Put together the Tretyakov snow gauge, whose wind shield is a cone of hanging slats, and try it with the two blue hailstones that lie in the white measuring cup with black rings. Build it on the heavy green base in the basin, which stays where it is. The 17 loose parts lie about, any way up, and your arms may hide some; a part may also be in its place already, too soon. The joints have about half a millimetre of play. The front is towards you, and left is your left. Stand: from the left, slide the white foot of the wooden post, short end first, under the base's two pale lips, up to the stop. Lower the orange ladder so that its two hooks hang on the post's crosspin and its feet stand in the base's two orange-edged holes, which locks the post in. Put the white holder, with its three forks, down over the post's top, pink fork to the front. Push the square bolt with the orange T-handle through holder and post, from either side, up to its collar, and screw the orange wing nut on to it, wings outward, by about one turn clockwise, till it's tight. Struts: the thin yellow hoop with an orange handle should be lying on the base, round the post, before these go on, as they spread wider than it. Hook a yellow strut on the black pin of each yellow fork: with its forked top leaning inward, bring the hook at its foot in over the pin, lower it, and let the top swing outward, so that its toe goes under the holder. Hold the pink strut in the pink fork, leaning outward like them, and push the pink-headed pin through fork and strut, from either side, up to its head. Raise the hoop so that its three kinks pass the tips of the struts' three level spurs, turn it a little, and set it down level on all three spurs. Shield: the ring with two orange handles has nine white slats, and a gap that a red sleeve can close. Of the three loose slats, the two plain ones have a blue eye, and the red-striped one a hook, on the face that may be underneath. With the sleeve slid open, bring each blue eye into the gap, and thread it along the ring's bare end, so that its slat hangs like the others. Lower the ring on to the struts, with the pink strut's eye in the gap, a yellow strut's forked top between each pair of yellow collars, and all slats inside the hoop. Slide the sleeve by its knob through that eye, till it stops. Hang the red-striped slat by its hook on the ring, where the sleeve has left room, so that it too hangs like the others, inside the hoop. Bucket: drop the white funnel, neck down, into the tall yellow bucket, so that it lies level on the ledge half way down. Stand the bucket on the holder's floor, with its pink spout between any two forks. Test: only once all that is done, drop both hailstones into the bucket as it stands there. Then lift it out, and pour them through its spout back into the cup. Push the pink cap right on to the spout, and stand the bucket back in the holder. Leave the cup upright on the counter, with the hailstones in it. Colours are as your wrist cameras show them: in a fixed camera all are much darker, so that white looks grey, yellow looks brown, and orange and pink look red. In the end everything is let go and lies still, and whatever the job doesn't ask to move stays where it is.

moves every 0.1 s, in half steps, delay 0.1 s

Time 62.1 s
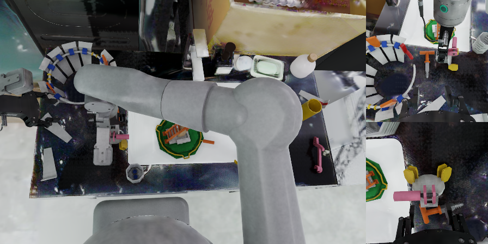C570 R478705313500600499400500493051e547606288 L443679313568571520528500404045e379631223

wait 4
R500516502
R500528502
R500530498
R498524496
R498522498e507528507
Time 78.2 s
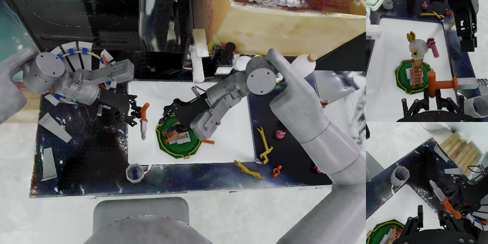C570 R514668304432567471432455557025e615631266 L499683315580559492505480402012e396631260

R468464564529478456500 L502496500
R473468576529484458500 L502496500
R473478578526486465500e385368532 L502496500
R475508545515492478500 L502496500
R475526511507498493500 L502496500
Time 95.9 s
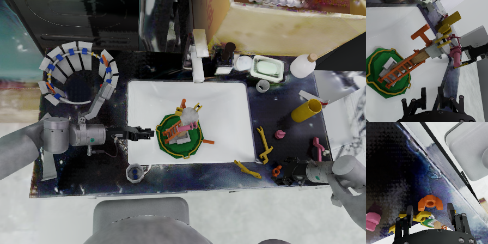C570 R613715283478596515446501416059e630608206 L507705308592534517538420453020e392650248

R498516498
R498516500e500490520
R498510500e500484518
R503508492496500500460
R501504494498500502460
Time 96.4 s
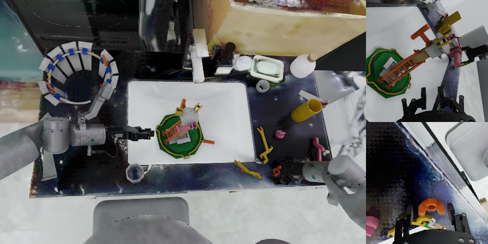C570 R613717284478596515446501416054e631607209 L507705308592534517538420453020e392650248

R502500498500500500460
R502502498498500500461
R502502498498500500461
R502500498500500500461
hold
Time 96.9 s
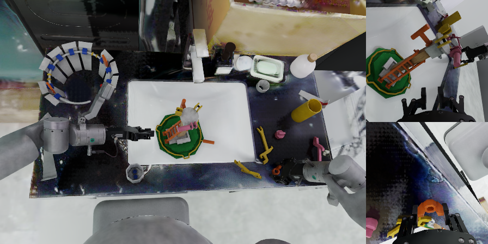C570 R613718284477596515446500416041e630607209 L507705308592534517538420453020e392650248

hold
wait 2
R502480498 L495498507507506505500
R502456498 L492496513513514508500
R477436491499500510490 L495492525520526514500
R453428480497498523490 L502494530527532519500
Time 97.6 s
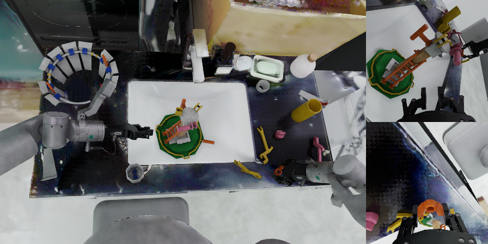C570 R612712282475596514446498416041e630604207 L506705310592538512538425445020e394649251

R426438475495496539490e486470486 L509490539531536522500
R408448477496498549490e494482497 L511492539531538524500
R406462471490500552490 L517490542533538522500
R404462476491502554490 L519492542533540522500
R406460486491504554490 L525494541533540524500
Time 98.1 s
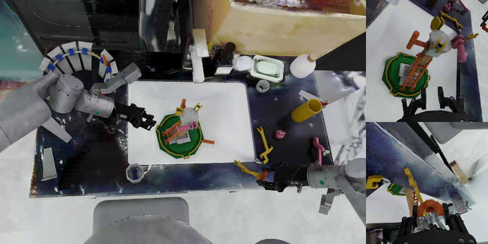C570 R589698276439578509453472416041e628601204 L508704318583555494526452416020e404642265

R410460487489506554490 L527492543533540524500e570472558
R414460492488510552490 L531494542531540522500e577474553
R419460494486512552490 L538494544531538520500
R423458495486512552490e510514529 L539496541533540524500
R427460499484514550490e510514531 L541496541533540524500
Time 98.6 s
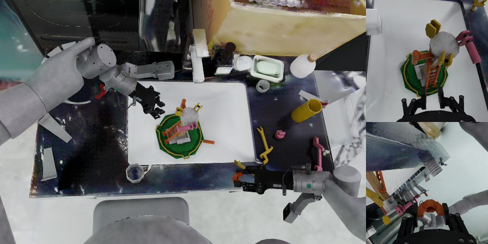C570 R566686274409541510466444425041e630606207 L515704329566574485499482402020e423635279

R435468498480516549490 L545498537529534521500
R440468501480518549490 L544502533525530519500
R447468509480522547490 L538518517515518510500
R451470512477522545490 L535530504506506503500
R460478515475524543490 L514526498
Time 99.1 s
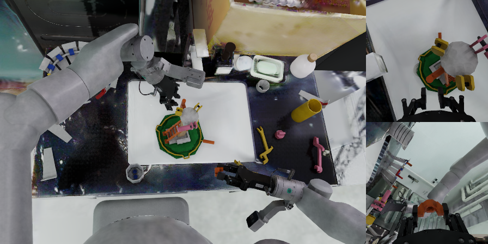C570 R552676277403502526483421441041e632612214 L526705336551585488475501403020e443630285

R462482519475524543490 L506510497
R468488522475526541490
R471492524473526542490
R477500525471528540490
R479506527470528538490
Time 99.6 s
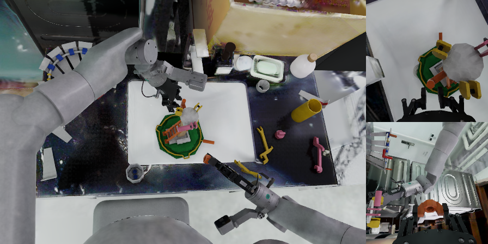C570 R545673285419476553503407463041e633622222 L528708335550586487475500403020e445631285

R483514528470528536490
R485518528468528536490
R487526528466528534490
R487532528466528532490
R489540528465528530490
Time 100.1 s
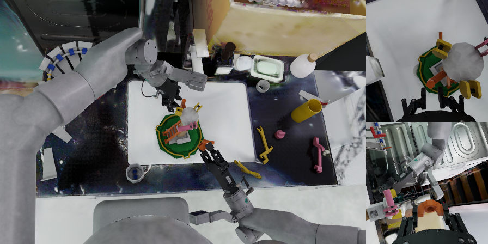C570 R543678294447475581525404487041e632636230 L527708335550586488475501403020e445631285

R489546528465528530490
R489554528465530530490e478578499
R489558526463530529490e474578487
R492572519461528527490
R490572519463524525490
